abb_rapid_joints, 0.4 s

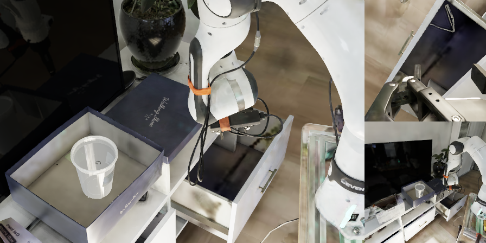R joints -20 51 -16 -132 28 178 17, 286 -341 486, -16 -14 -98, 95 24 -19, 70. Camera 218 695 1490, 16 -72 -68, -98 -22 0
MoveAbsJ [-19.9,50.7,-16.4,-131.9,28.0,178.4,17.3], vmax, fine, tool0;
g_MoveTo 69.6;

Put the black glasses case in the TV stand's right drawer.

MoveAbsJ [-18.8,36.8,-20.9,-128.6,33.0,157.6,24.8], vmax, fine, tool0;
g_MoveTo 77.7;
